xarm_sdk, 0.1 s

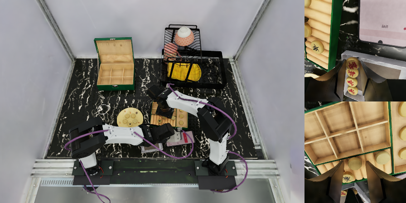R 279 -61 41, 31 -12 -94, -34 -94 0, 40. L 176 -22 25, 44 -35 -82, -89 -12 -43, 24. Camera -163 -6 950, 51 1 -86, 0 -100 -1
right.set_servo_cartesian([278.6, -61.4, 41.1, 179.7, -19.6, -20.0])
right.set_gripper_position(406)
left.set_servo_cartesian([176.1, -22.2, 25.2, -152.4, -21.5, -93.1])
left.set_gripper_position(249)

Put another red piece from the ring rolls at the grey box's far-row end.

right.set_servo_cartesian([278.5, -61.3, 41.1, 179.7, -19.6, -20.0])
right.set_gripper_position(166)
left.set_servo_cartesian([176.1, -22.2, 25.2, -152.4, -21.5, -93.0])
left.set_gripper_position(379)
